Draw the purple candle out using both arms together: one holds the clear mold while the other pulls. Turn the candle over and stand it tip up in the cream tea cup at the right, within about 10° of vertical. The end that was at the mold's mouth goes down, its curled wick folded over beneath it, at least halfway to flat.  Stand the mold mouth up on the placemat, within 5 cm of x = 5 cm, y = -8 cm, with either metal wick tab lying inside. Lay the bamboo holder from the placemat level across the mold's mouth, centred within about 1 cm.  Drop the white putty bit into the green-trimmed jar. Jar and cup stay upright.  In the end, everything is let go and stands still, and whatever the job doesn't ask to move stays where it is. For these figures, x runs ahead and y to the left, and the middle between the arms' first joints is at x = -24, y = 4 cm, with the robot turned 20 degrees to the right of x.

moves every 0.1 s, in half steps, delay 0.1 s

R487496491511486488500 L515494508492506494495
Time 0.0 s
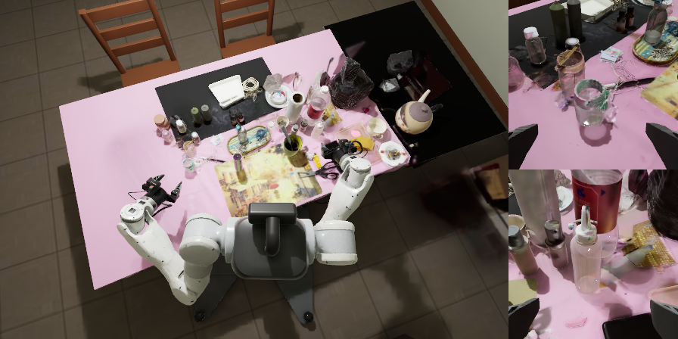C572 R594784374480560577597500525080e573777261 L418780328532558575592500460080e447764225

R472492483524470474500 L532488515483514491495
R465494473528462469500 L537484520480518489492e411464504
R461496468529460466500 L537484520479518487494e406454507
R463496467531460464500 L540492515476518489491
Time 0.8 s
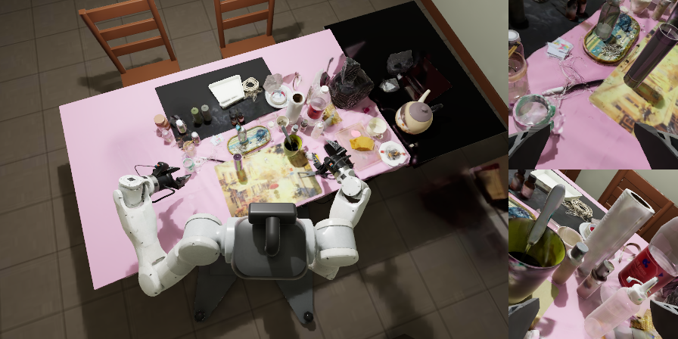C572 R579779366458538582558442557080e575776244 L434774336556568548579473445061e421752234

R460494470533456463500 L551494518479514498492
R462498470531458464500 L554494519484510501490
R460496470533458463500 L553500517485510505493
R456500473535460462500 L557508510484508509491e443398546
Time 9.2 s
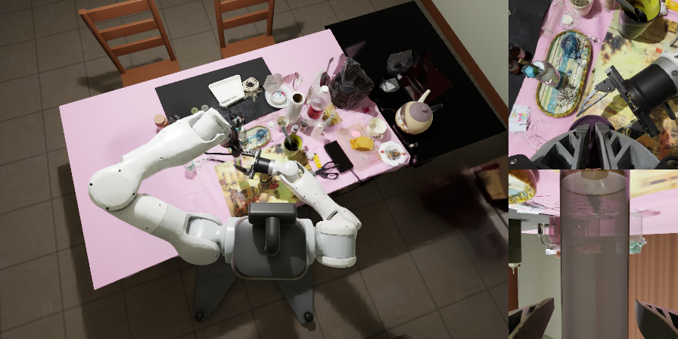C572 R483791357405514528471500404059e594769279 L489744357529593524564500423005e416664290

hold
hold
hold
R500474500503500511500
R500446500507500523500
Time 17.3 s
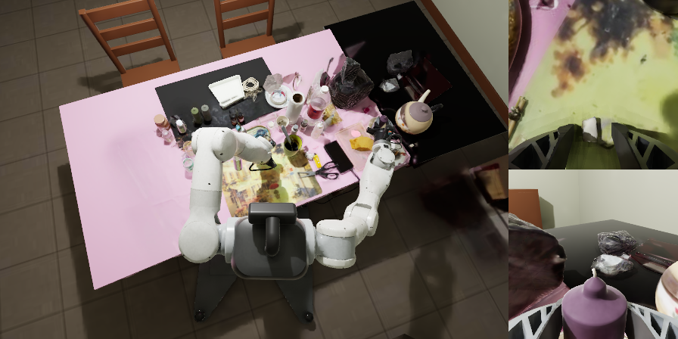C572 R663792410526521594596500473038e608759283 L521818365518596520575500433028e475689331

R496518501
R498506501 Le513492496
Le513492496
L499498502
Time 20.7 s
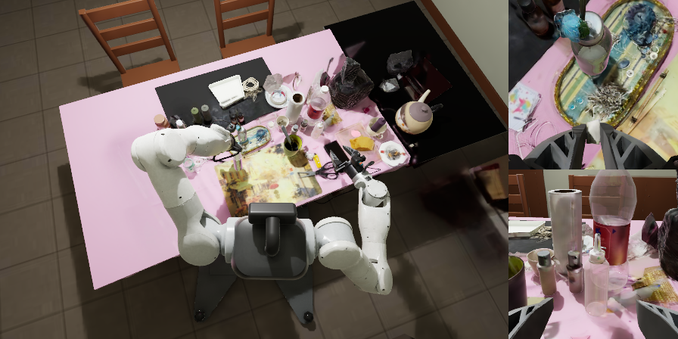C572 R595780363456530585589499546060e610755232 L478788373518592535588501453010e441664313

R352508465501462502500 L399494476505488496492e415504446
R348508468500460500500 L400496474505490496492
R350510474500460500500 L403498469503490497492
R351510478502462501500e487530539 L404498464504490499492
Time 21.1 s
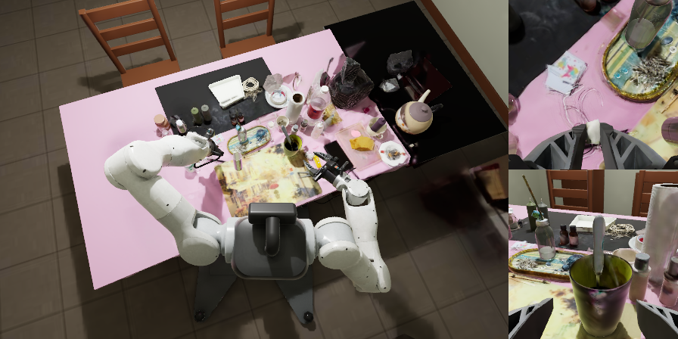C572 R564783355434531568572501569060e609757233 L458787368517590539591500459010e426664303

R351512482504466501500e475540547 L406502457504492499492e442506432
R351510491505468503500 L408504452503494497492e443508429
R359514496503472503505 L413508447
R369520502503476503505 L414508444
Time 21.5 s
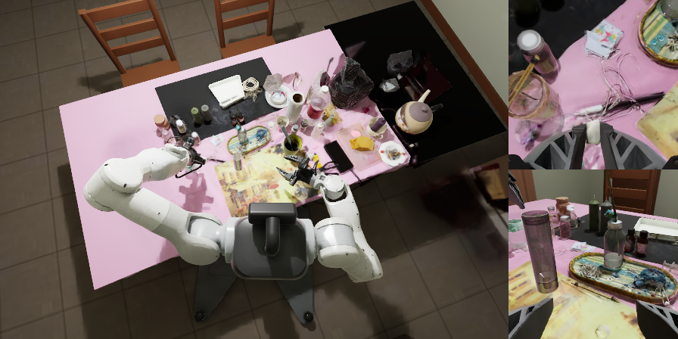C572 R532788350419530550552501585060e605763242 L439788358517589542593500462010e416664291

R373524507506480505507 L429508450
R374526513506482505506e429544557 L441508457e485500463
R393522513504488505506e433536547 L468504476e488502474
R410514513502490506505 L490498495
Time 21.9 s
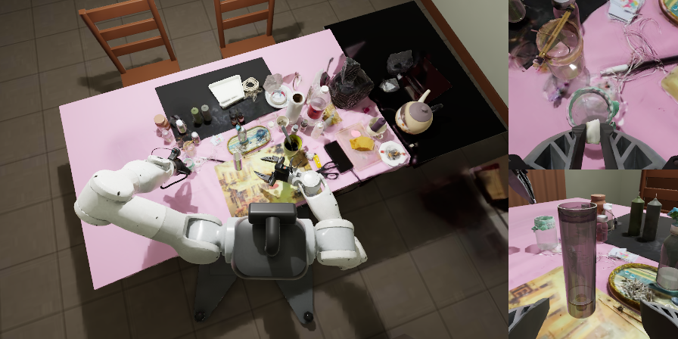C572 R507795350412528538539500592066e596771253 L426790348517589542593500463010e413664283

R455508509 L499496504
R486496508
R499498504
hold
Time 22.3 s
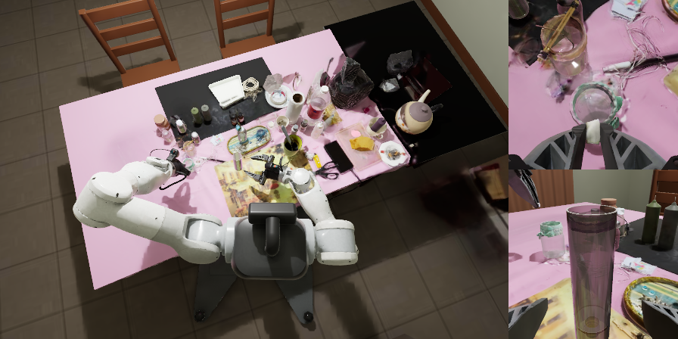C572 R498796351410526535536500593068e590774258 L425790348517589542593500463010e412664283

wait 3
R472508511500500500496 L508514519
R443516519 L517530537
R428514524501500502493 L515540529
R426512526501500502494 L508542514
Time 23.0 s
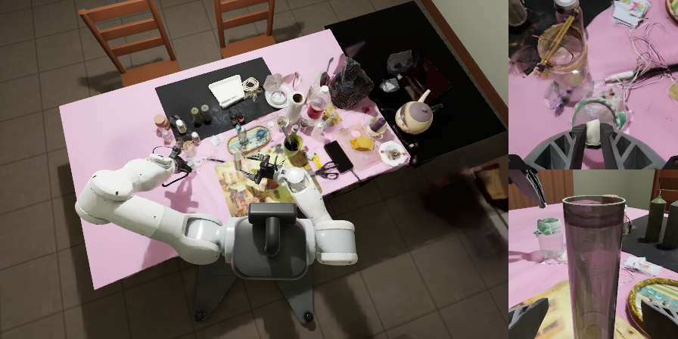C572 R492799354410527535536500593066e586775261 L427794353517589543593500463010e410668285

R451506519501500502487 L503528503
R476498511501500502489 L501512498
R495498506500502500466 L499502498500500500514
R498500501500500500470 L499502498500500500514
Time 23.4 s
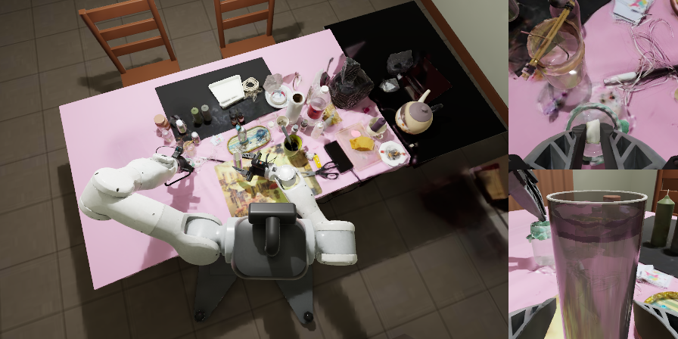C572 R484801357410526535536500593049e580776265 L428798354517589542593500463010e409672288

R500500500500500500483 L499502498498500501510
R499500498500500500483
R500500500500500500483
hold
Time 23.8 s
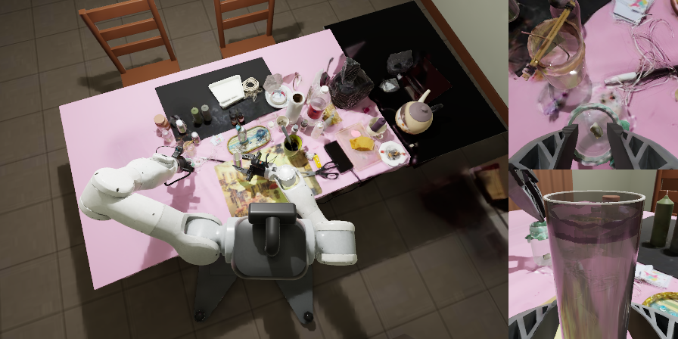C572 R483801357410526535537500593043e580776265 L428798355517589542593500463022e409672288

hold
hold
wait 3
R500488500 L511474503502498499500
R500476500 L521448508
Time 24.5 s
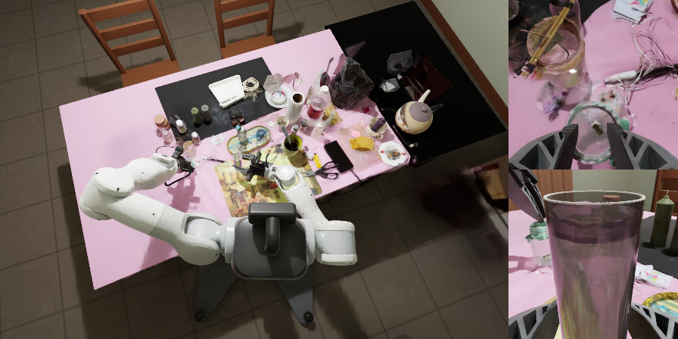C572 R483801357410526535537500593043e580776265 L428797354517589542593499464022e409672288

R515466495508502498490 L559440524504494501500
R535466492515502495490 L591448533506488500500
R560484484522504489490 L621472535508488498500e496522522
R575498479527506486490 L627494535506488498500e498544549
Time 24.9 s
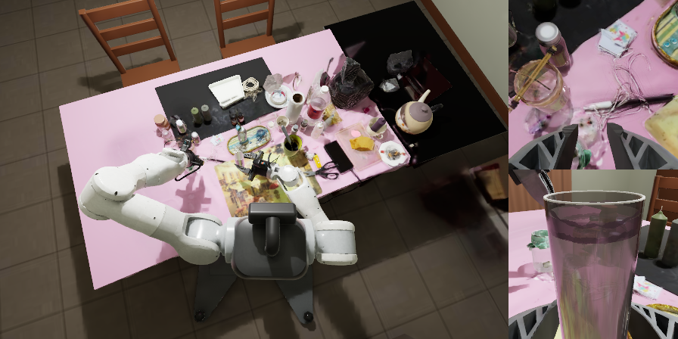C572 R488794356411525538537492592043e584775262 L441787359512588546596502471022e412668289

R582508473529506485490 L635506532505488494500
R581510471529506485490 L634508535507488496500
R581510471526506484490 L631520534505488496500
R579510470526504484490 L627528535503490497500
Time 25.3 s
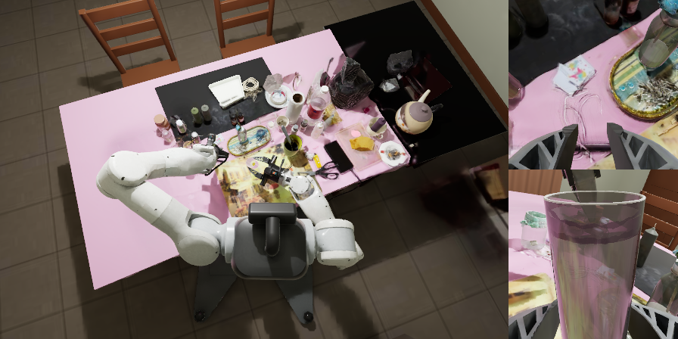C572 R503793352416524548540468586043e595771252 L466787368508585552598501483022e418675303

R571510472525504486490e536470445 L617538536502492499500
R563510475521504487490e527472450 L609548536502492499500e581562582
R535508483508502493490 L594562536e577570569
R512508490 L583572533499498498500
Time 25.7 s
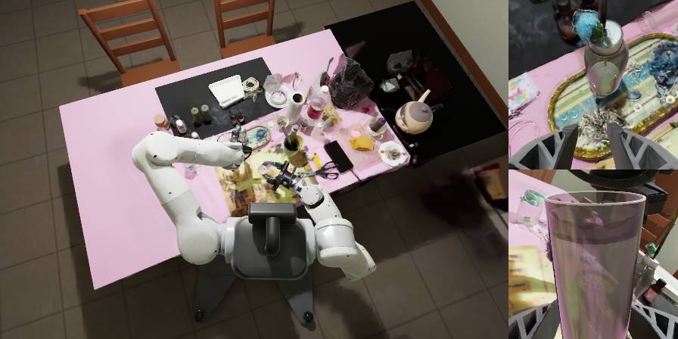C572 R516794348419522555539450578043e602766243 L489795376505584554599500489022e435684321

R501500496 L561568530
L547560524
L523534514
L506512505e521500506
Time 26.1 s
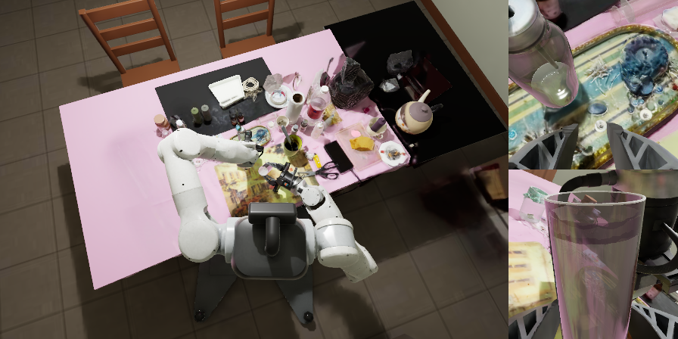C572 R517794348419523554538450578043e603765242 L501807381505584554599500490022e447695329

L499500502e511490503
L497496505
L497496503
L497496503
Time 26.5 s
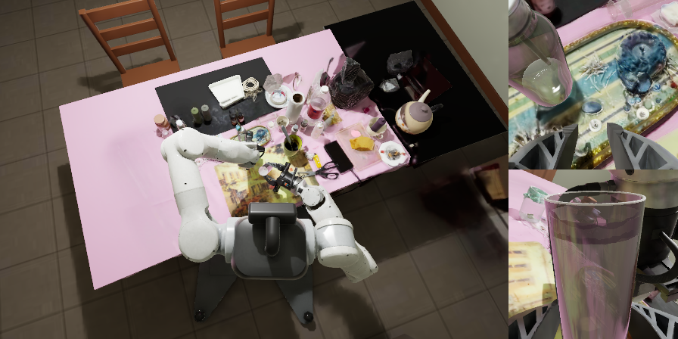C572 R517794348419523554538450578043e603765242 L501809381506584553599500490022e449695330

L497496503
L497498503
L497498503
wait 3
L502516508
L506534513
L506542507
L502538501e538510507
L501522498e531498505
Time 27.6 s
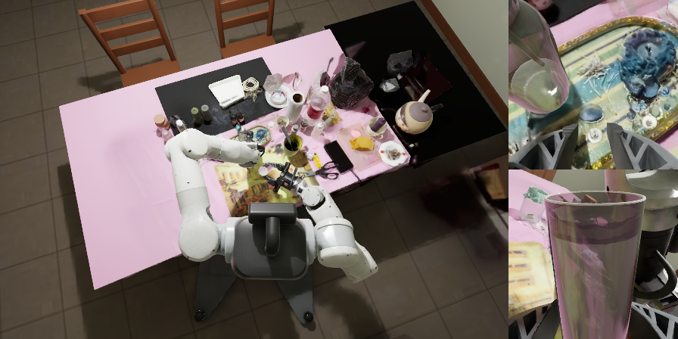C572 R517794347419523554538450578043e603765242 L502814383506584554600499491022e452698331

L498504501
L499502504
L501506502
L501508498
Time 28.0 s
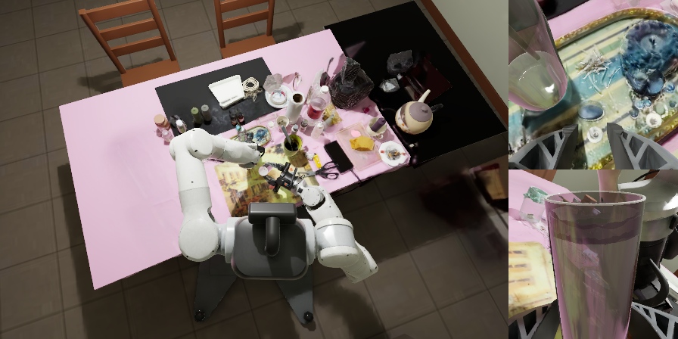C572 R517794347419523554538450578043e603765242 L502816384505584554600500490022e455698332

L501510498e526492503
L501506498e526490503
L499504498
L497504497
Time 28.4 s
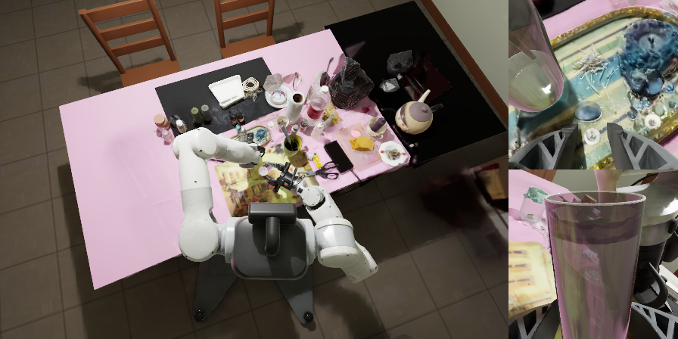C572 R517794347419523554538450578043e603765242 L502816384506584554600500490022e458697332

L499504496
L499504496
L499504496
L499504496
L499504496
L499504496500500500486
L499504496500500500486
L498504494498500501493
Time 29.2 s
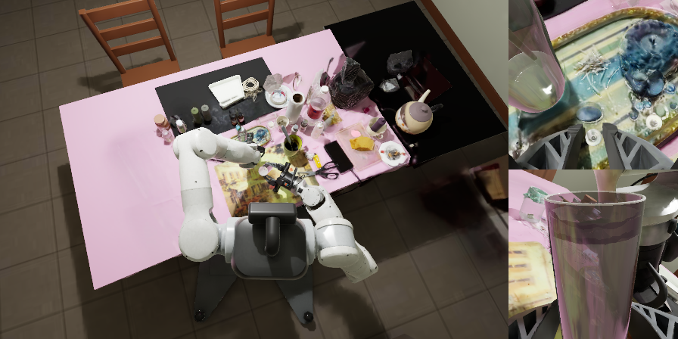C572 R517794347419523554538450578043e603765242 L502817384506584555600500490013e458697332

L501504496
L501504496
L501504496
L501504496
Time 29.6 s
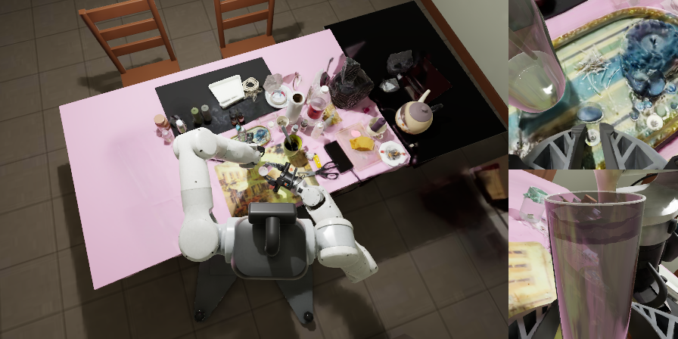C572 R517794347419523554538450578043e603765242 L502817384505584555600500490010e458696332

L501504496
L500504494
L500504494
L501504496
L501504496
L501504496
L500504494
L500482494
L500460494
L495444485502514499500
L491440471504526499500
L480440448504536499500
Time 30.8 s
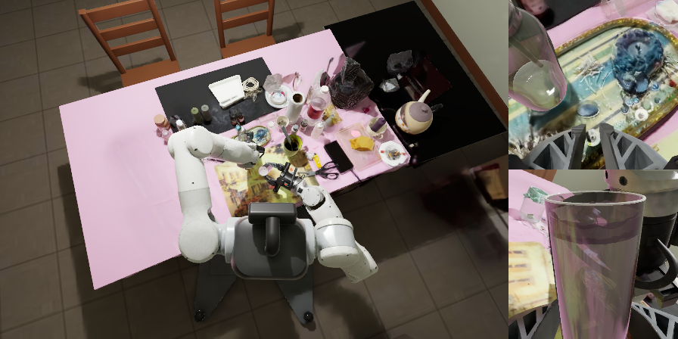C572 R517794347419523554538450578043e603765242 L502809381509584554599500483010e455689330

L478436434506546498500
R498498521518504490490 L476436421513540494500
R498496540534510479490 L478434419518532490500
R493492552543512477490 L483438409520524490500
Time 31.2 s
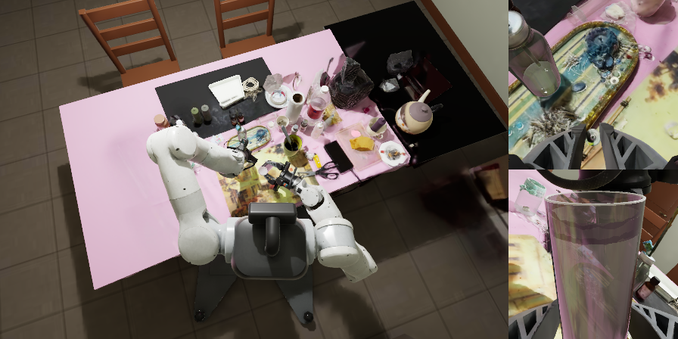C572 R517794350422523558537441572043e602766243 L498796367528579555589499455010e446676323

R492490557545512476490 L486438410523518487500
R492492557544510474490 L504450417523516485500
R492490557546510474490 L519460430521514487500e491504498
R491490555544512474490 L537488462510510493500e493524512
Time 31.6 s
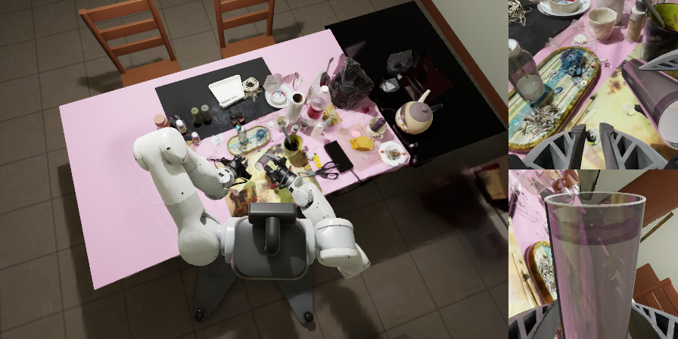C572 R517793361431516571527415545043e597769246 L498784351544564563582501443010e442669318

R490492551541510477490 L547510490
R492492530522504489490 L536508502
R498496513 L516502499
R499498502
